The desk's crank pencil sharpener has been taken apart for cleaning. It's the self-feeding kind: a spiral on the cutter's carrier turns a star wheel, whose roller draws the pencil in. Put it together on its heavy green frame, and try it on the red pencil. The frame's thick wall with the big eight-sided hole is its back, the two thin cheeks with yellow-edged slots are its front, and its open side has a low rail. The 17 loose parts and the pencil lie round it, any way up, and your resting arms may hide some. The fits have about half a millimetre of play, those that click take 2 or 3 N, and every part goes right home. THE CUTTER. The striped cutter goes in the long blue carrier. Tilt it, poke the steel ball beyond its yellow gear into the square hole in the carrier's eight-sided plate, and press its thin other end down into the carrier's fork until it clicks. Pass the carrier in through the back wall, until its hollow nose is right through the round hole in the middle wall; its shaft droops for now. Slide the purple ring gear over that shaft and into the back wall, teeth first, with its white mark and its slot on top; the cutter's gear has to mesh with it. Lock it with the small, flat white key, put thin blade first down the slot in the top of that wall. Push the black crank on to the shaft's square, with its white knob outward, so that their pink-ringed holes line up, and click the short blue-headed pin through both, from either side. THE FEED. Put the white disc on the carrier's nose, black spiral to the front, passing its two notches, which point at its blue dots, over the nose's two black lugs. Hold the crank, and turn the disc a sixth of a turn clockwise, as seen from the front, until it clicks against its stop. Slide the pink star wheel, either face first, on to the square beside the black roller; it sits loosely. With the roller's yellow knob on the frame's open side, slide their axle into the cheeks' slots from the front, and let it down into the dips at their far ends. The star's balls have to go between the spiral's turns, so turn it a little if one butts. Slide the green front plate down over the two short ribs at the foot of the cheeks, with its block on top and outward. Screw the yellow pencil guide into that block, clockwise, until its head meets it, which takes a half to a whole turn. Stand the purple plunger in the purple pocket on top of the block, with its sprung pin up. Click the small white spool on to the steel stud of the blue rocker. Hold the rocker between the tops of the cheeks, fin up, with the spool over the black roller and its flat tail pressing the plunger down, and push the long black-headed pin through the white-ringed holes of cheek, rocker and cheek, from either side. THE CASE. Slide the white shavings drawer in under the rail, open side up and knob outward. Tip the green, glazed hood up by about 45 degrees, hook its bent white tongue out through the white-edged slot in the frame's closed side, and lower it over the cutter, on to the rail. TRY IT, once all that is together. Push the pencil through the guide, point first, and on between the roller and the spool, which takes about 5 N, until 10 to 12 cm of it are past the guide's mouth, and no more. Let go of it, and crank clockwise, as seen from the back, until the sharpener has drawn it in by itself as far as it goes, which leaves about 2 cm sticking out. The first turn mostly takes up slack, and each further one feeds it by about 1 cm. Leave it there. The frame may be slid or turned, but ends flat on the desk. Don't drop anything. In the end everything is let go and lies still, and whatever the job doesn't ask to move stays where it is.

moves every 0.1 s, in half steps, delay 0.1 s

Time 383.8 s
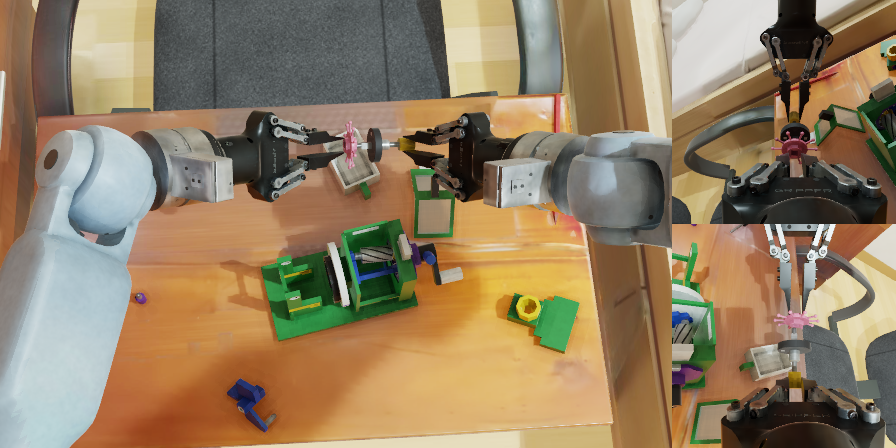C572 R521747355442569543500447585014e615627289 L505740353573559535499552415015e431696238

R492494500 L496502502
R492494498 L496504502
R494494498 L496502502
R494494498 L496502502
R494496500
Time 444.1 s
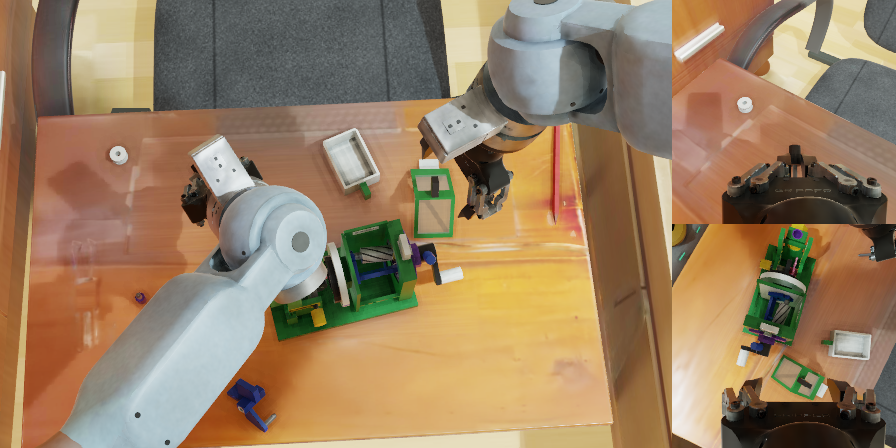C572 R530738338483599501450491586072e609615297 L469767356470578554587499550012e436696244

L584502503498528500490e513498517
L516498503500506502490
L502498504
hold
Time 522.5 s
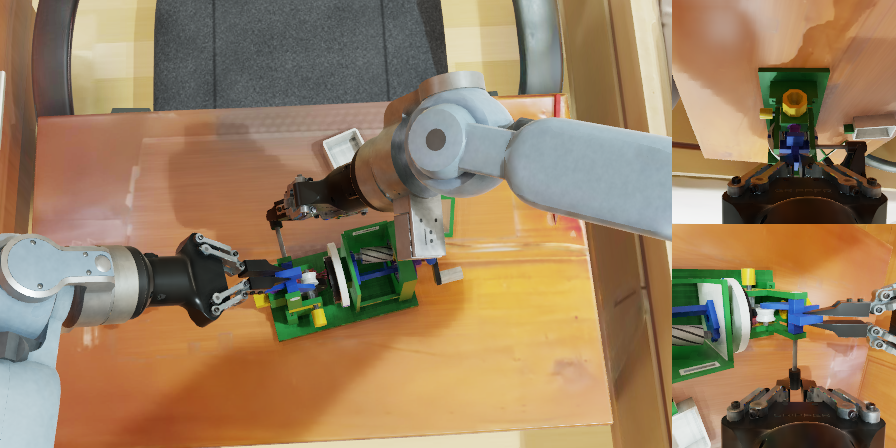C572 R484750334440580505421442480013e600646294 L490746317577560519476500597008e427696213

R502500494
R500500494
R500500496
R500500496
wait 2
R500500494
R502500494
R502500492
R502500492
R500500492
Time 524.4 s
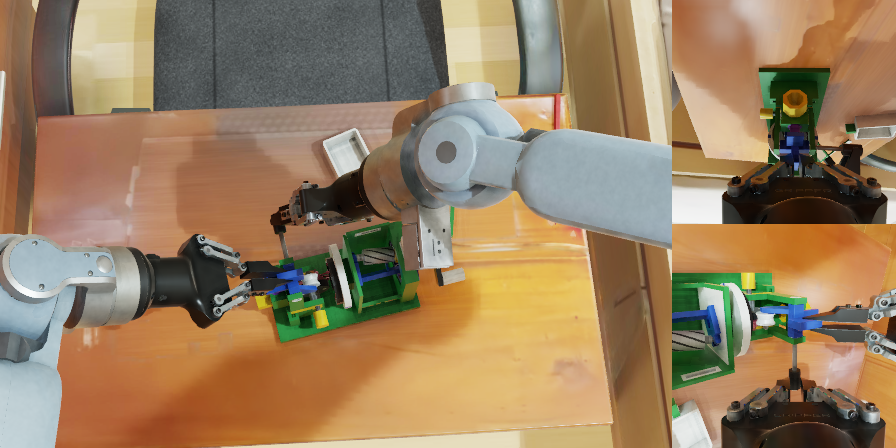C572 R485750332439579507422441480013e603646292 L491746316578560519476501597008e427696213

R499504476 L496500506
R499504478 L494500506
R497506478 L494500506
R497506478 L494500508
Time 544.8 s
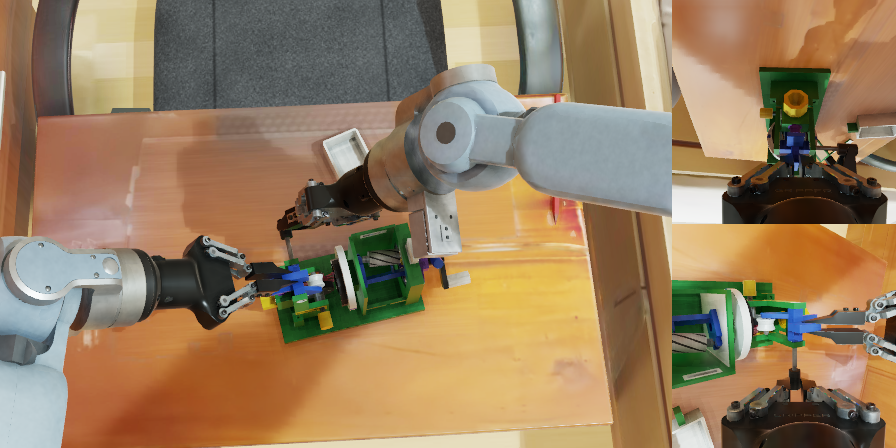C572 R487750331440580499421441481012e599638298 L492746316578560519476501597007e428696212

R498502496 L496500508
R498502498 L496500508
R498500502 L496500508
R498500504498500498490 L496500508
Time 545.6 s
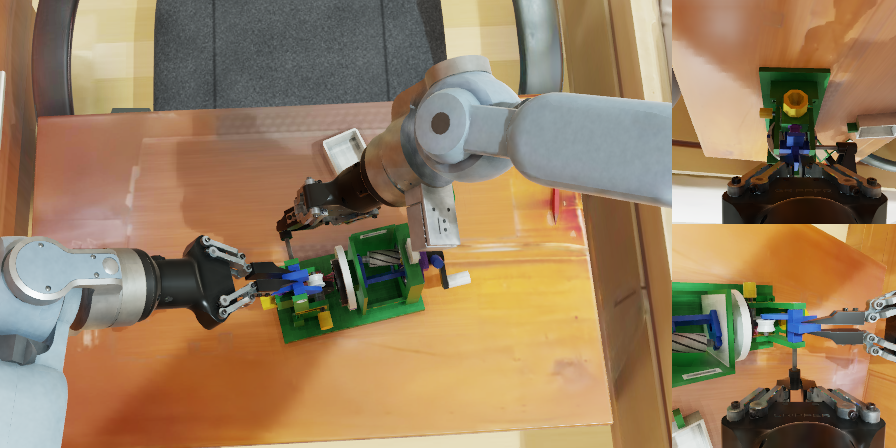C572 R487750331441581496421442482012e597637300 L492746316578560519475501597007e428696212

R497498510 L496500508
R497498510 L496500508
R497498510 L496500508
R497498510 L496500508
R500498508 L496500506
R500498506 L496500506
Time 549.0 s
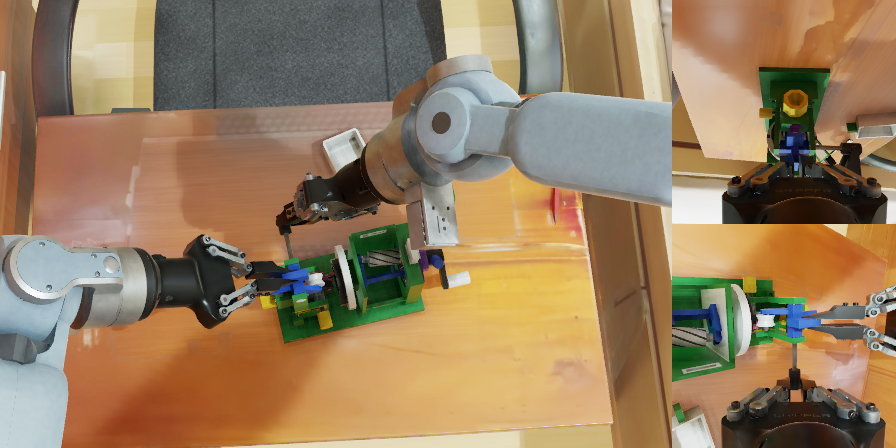C572 R487750332441581498421441482012e598637300 L492746316577560519476500597007e428696212

R503502480 L496500506
R503502478496498500490 L496500506
R503502476 L496500506
R503502474 L496500506
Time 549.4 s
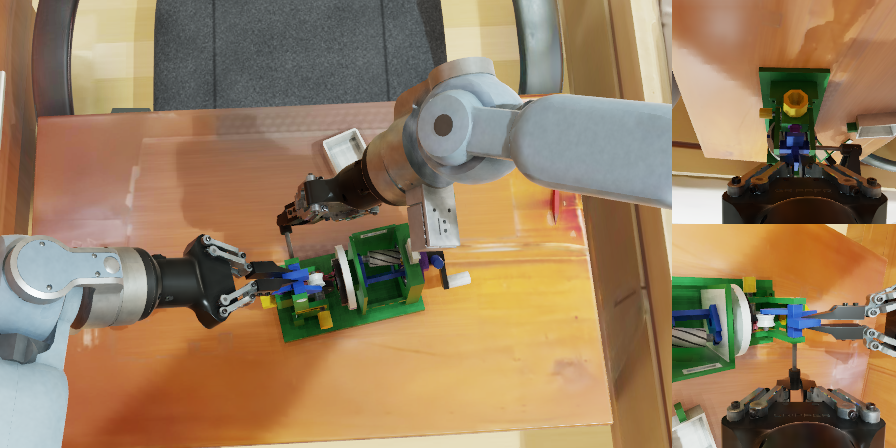C572 R487750332441580499421441482012e598637299 L492746316577560519476500597007e428696212

R504504472 L496500506
R501504474 L496500508
R499504474 L494500508
R499504474 L494500508
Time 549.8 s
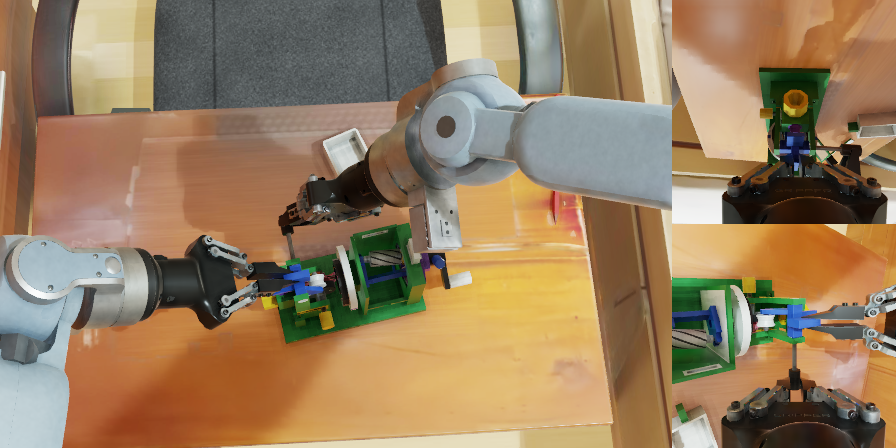C572 R487750332441580499421441482012e599637299 L492746316577560519476500597007e428696212

R501504474 L494500508
R501504474 L494500508
R499504474 L494500508
R499504474 L494500508
R499504474 L494500508
R499504474 L494500508
R499504474 L494500508
R499504474 L494500508
R499504474 L494500508
R499504474 L494500508
R499504478 L494500508
R499504482494496500490 L494500508
R499506486494496500490 L494500508
R497506488494496500490 L494500508
R496506492 L494500508
R496506496 L494500508
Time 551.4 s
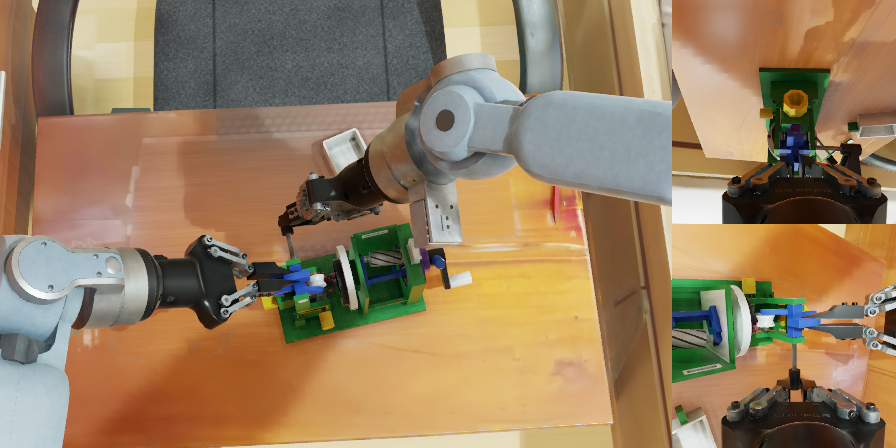C572 R487750332440580497421441483012e598637300 L492746316577560519476500597007e428696212

R498504494 L494500508
R498504492e492490508 L494500508
R499504490e492490508 L494500508
R499504488 L494500508
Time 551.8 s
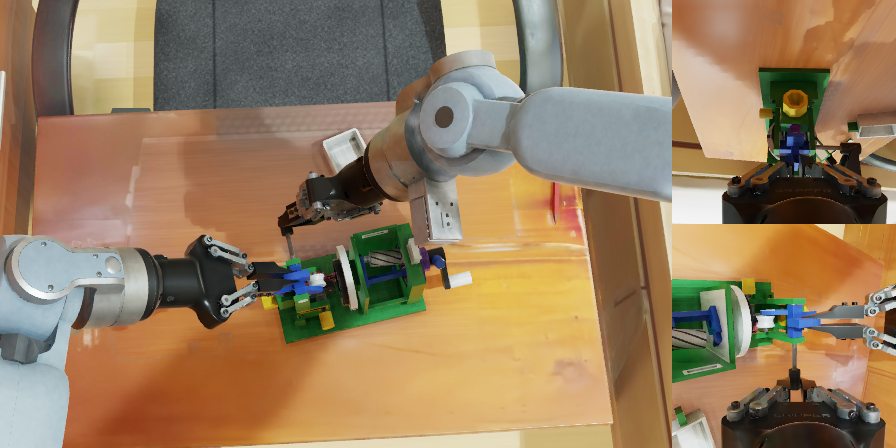C572 R487750332440580496421441483012e597636300 L492746316577560519476500597007e428696212

R499504486 L494500508
R501504484 L494500508
R501504482 L494500508
R501504480 L494500508
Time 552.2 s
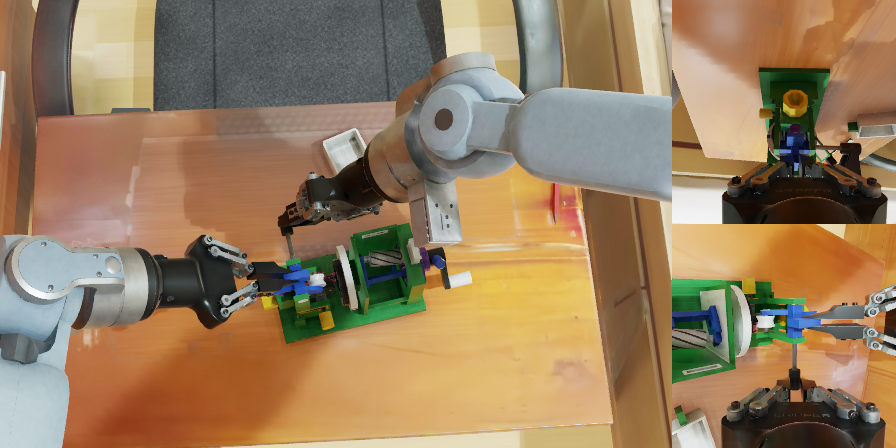C572 R487750332440580497421441483012e597636301 L492746316577560519476500597007e428696212

R501504478 L494500508
R501504478 L494500508
R501504476 L494500508
R501504476e496492504 L494500508
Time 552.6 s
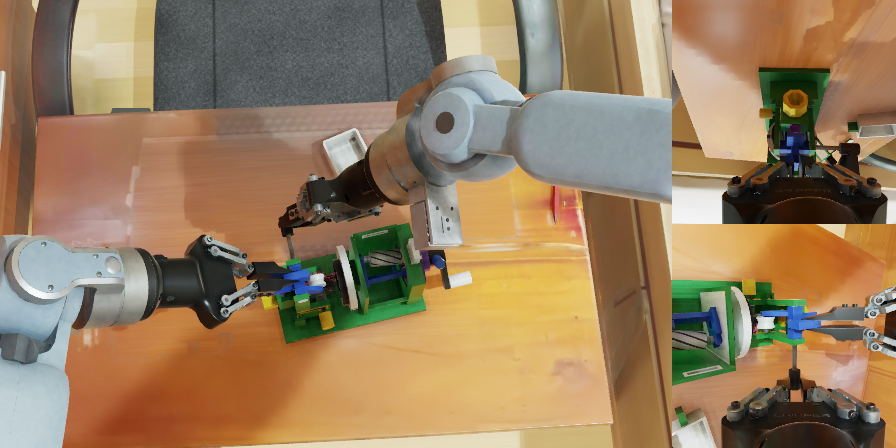C572 R487750332440580497421441483012e597635300 L492746316577560519476500597007e428696212

R501504474e496492504 L494500508
R502504472496496498490 L494500508
R502504472496496498490 L494500508
R501504474494496498490 L494500508
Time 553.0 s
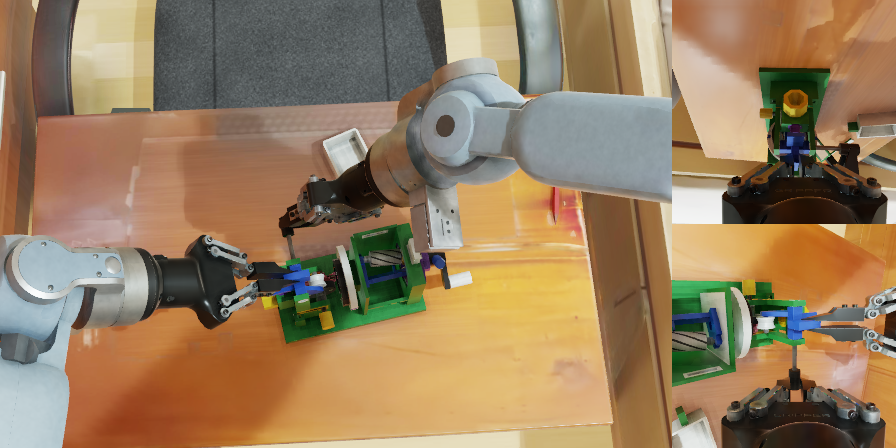C572 R487750331440580498421441483012e597634301 L492746316577560519476500597007e428696212

R501506474494496498490 L494500508
R501506474496494500490 L494500508
R501506474496494500490 L494500508
R501506474494496498490 L494500508
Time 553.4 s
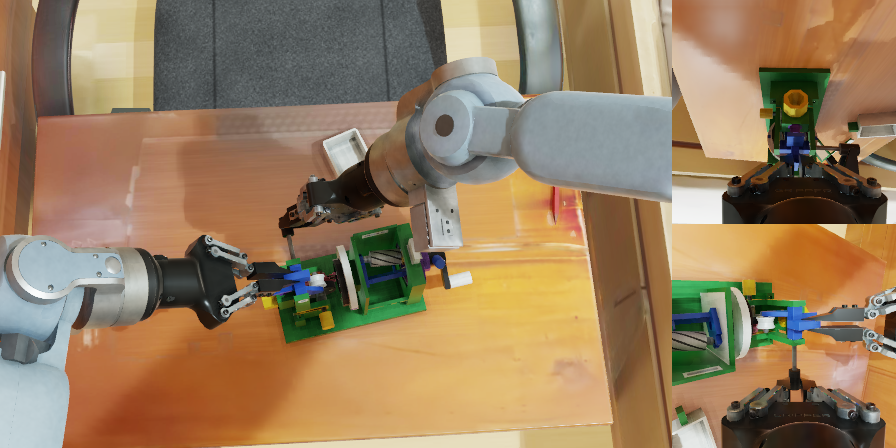C572 R487750331440580498421441482012e597634301 L493746316577560519476500597007e428696212

R501506474494496498490 L494500508
R501506474496496498490 L494500508
R501506474 L494500508
R501506474496496500490 L494500508
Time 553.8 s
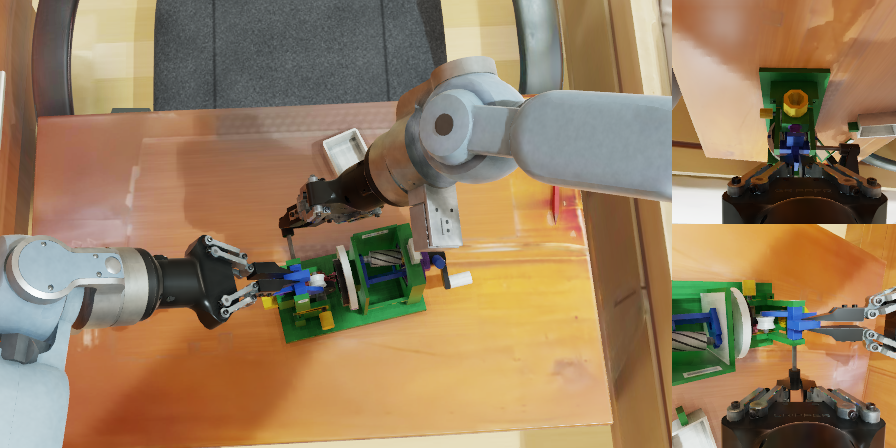C572 R487750331441581498421441483012e597634301 L493746316577560519476500597007e428696212

R501506474496496500490 L494500508
R501506474494496500490 L494500508
R501506474494496500490 L494500508
R501506474494496500490 L494500508
R499508474 L494500508
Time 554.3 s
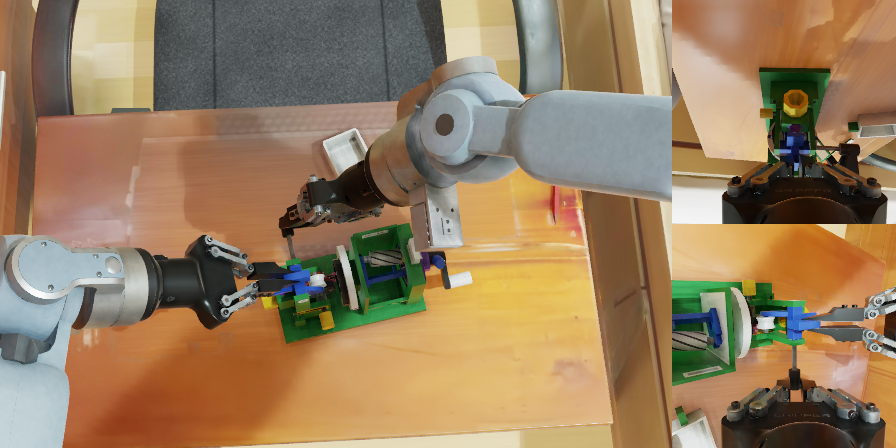C572 R487750331440580498421441483012e597634301 L493746316577560519476500597007e428696212

R499508474 L494500508
R499508474 L494500508
R499510474 L494500508
R497510474 L494500508
R497510474 L494500508
R497510474 L494500508
R497510474 L494500508
R497508474 L494500508
R499508474 L494500508
R499508474 L494500508
R497508474 L494500508
R497508474 L494500508
R499508474 L494500508
R499508474 L494500508
R497508474 L494500508
R497508474 L494500508
R499508474 L494500508
R497508476 L494500508
R497508478 L494500508
R497508480 L494500508
R497508482 L494500508
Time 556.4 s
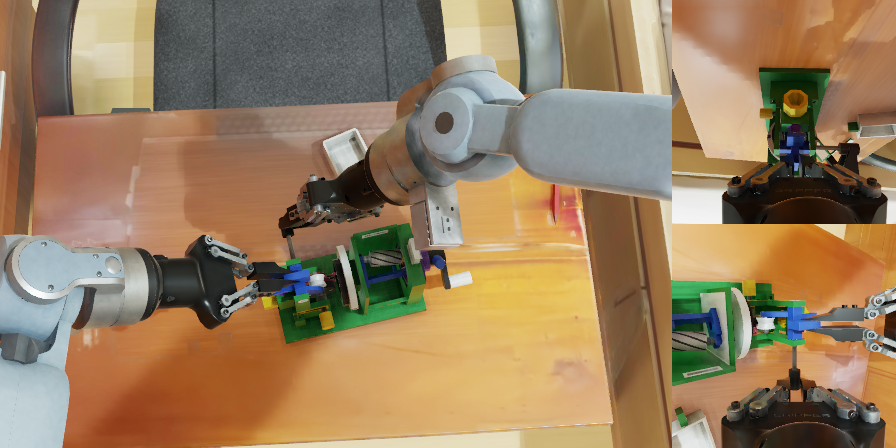C572 R487750331440580497421441483012e597634301 L493746316577560519476500597007e428696212

R497508484 L494500508
R497508486 L494500508
R497508486 L494500508
R497508486 L494500508
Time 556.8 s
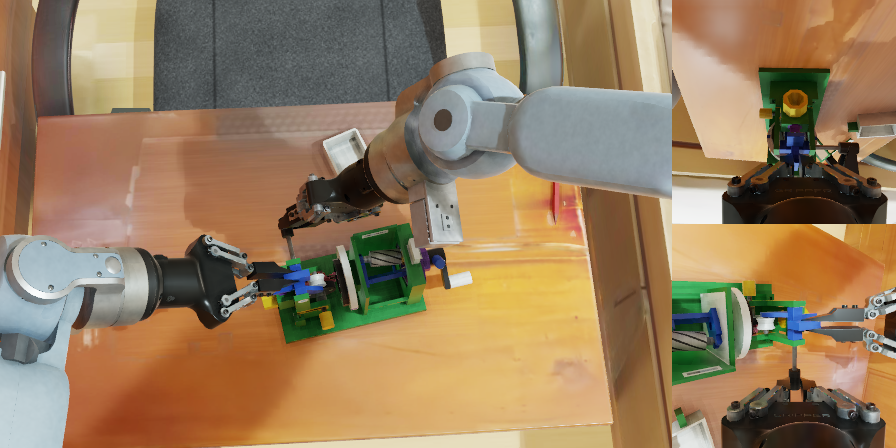C572 R487750331441580496421441483012e596634301 L492746316577560519476500597007e428696212

R497508486 L494500508
R497508486 L494500508
R497506486 L494500508
R497506486 L494500508
R497508486 L494500508
R497508486 L494500508
R497506486 L494500508
R499506486 L494500508
R497506486 L494500508
R497506486 L494500508
R499506486 L494500508
R499506486 L496500506
R497506486 L496500504
R497506486 L496500504
R499506486 L498500502
R499506486
R499506486 L500500500500500500493
R497506486
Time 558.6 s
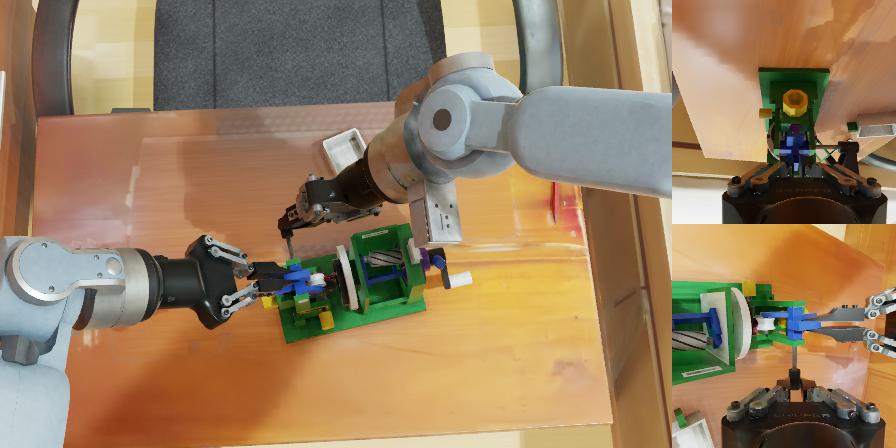C572 R487750331441580496421441483012e596634301 L493746316577561519476500597008e428696212

R497506486
R499506486
R499506486
R499506486
R499506486
R499506486
R499506486
R499506486
R499506486
R499506486
R499506486
R499506486
R499504484500500498490
R499504484
R499504482500500500490
R501504480
R501504478
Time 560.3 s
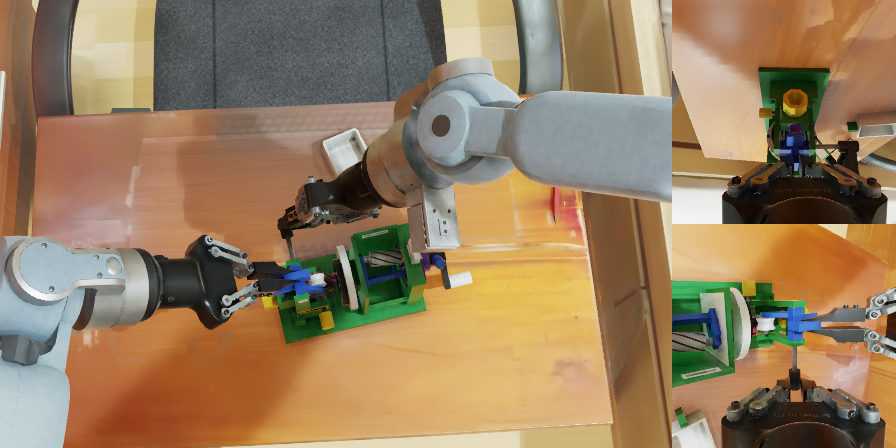C572 R487751331441581498421442483012e597634301 L493746316577561519476500597008e428696212

R501504476
R501504476
R499504476
R499504476
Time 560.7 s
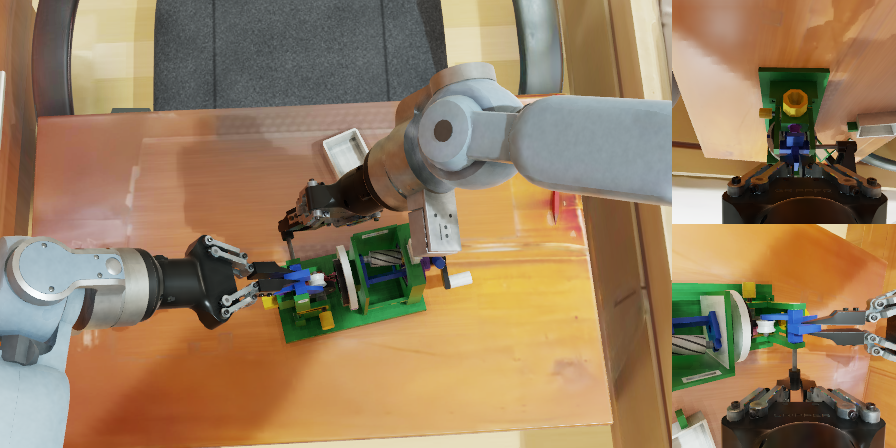C572 R487750331441581498421441483012e597634301 L493746316577561519476500597008e428696212

R501504474
R501504476
R499504478
R499504478
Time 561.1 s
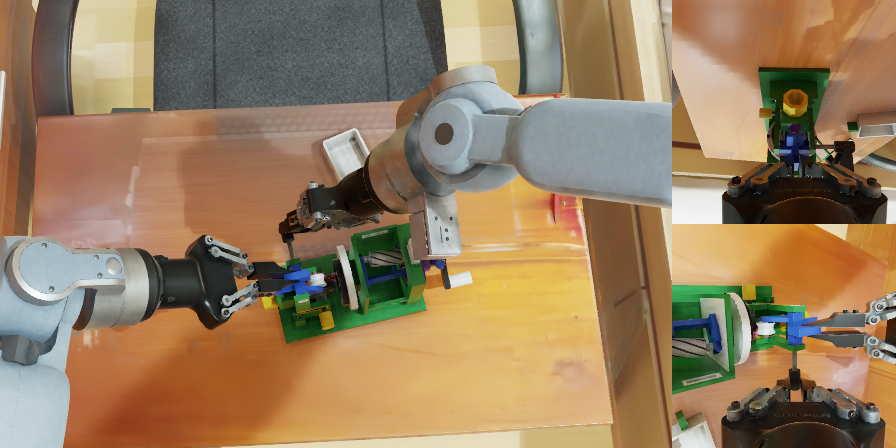C572 R487750330441581499421442483012e598634301 L493746316577561519476500597008e428696212

R499504478
R499504480
R499504480
R499504480
R499504480
R499504480
R499504480
R499504480
R499504480
R499504480
R501504476
R501504474
R502504472
R502504472
R502504472
R502504472
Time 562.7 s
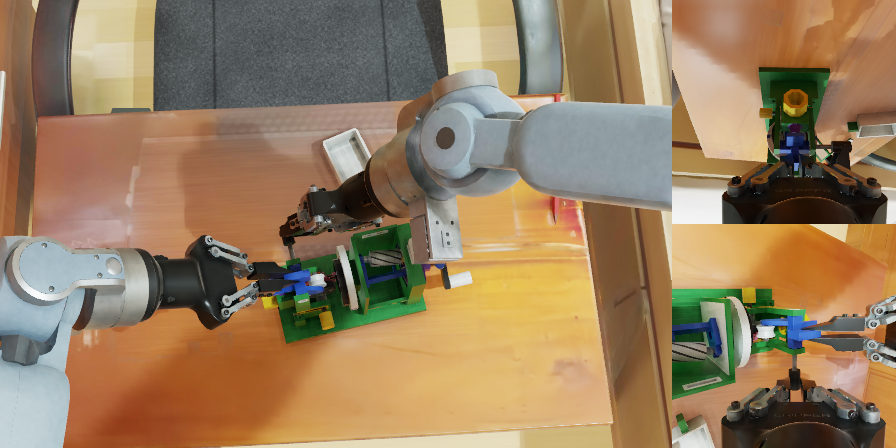C572 R488750329441581499421442483012e598634300 L493746316577561519476500597008e428696212

R502504472
R502504472
R502506472
R502506472
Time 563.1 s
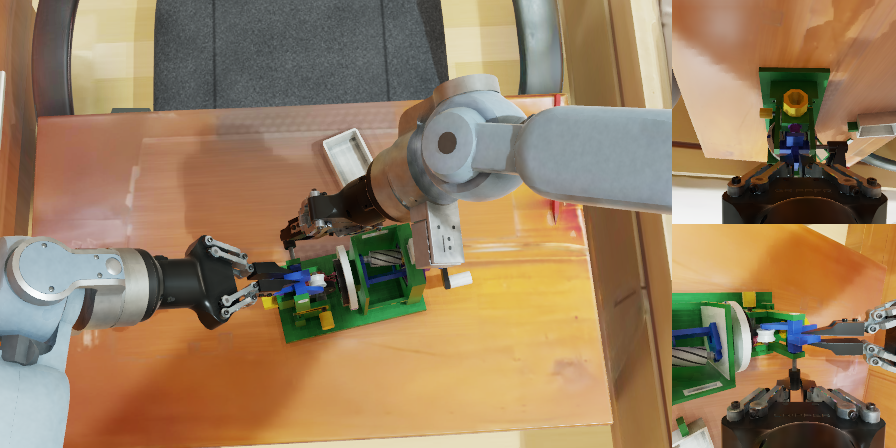C572 R488750328441581499421442483012e599634300 L493746316577561519476500597008e428696212

R502504472
R502504470
R502506470
R502506470
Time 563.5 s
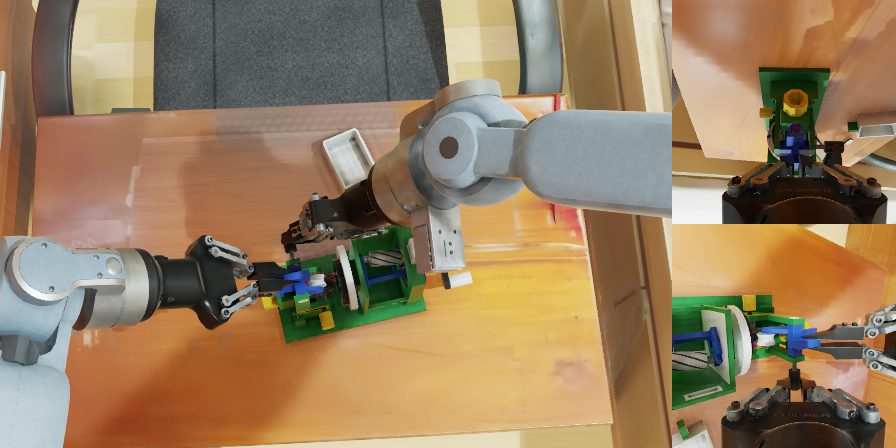C572 R488750327441581499421442483012e599634300 L493746316577561519476500597007e428696212

R501506474
R501506474
R501506476
R501506476
R501506476
R501506476
R499506478
R499506478
R501506478
R501506478
R499506478
R499506478
R501506478
R501506476
R501506474
R502506472
R502506470
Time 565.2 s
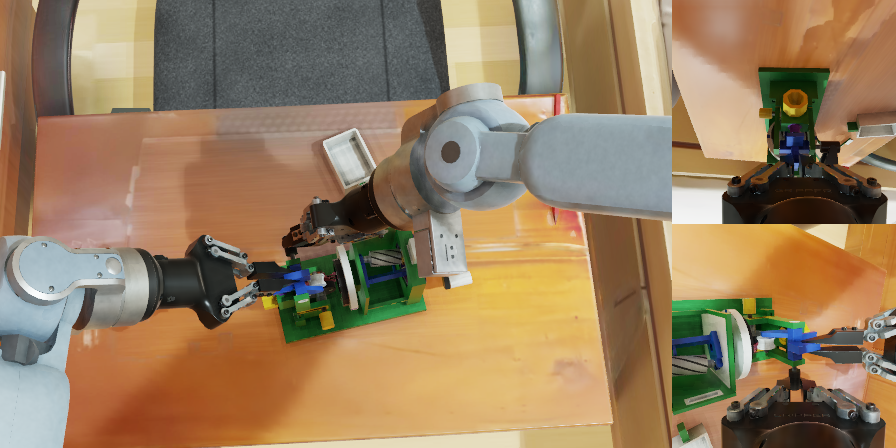C572 R488750326441581499421441483012e600634299 L493746316577561519476500597007e428696212

R502506470
R502506468
R502506468
R502506470
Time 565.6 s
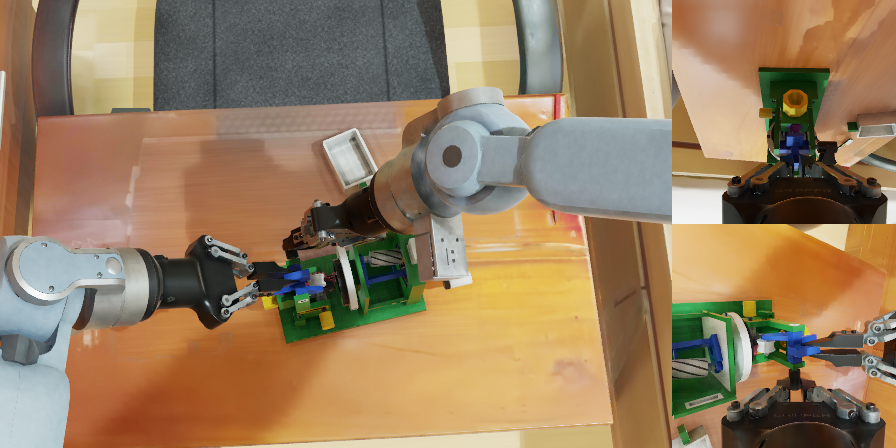C572 R489750325441581499421441483012e600634299 L493746316577561519476500597007e428696212

R502506472
R501506474
R501506474
R501506474
R501506474
R501506476
R501506476
R499506476
R499506476
R501506476
R501506476
R499506476
R499506476
